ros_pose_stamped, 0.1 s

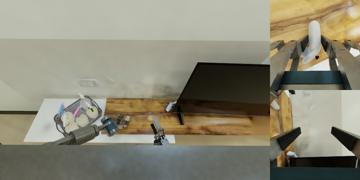R 377 -114 268, 94 35 2, -1 -4 100, 92. L 466 72 26, 33 -26 -91, -37 -92 12, 39. Base. Camera 53 0 1040, 59 0 -81, 0 -100 0
right_pose: {position: {x: 0.3775, y: -0.1144, z: 0.2683}, orientation: {x: 0.409, y: 0.567, z: 0.593, w: 0.399}}
right_gripper: {position: 0.0923}
left_pose: {position: {x: 0.4657, y: 0.0717, z: 0.0255}, orientation: {x: 0.961, y: -0.175, z: 0.192, w: 0.099}}
left_gripper: {position: 0.0388}
base: {forward: 0.0000, left: 0.0000, turn_left: 0.000}

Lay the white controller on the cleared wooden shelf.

right_pose: {position: {x: 0.3774, y: -0.1146, z: 0.2683}, orientation: {x: 0.410, y: 0.567, z: 0.592, w: 0.399}}
right_gripper: {position: 0.0934}
left_pose: {position: {x: 0.4667, y: 0.0690, z: 0.0272}, orientation: {x: 0.961, y: -0.175, z: 0.192, w: 0.097}}
left_gripper: {position: 0.0652}
base: {forward: 0.0000, left: 0.0001, turn_left: 0.000}
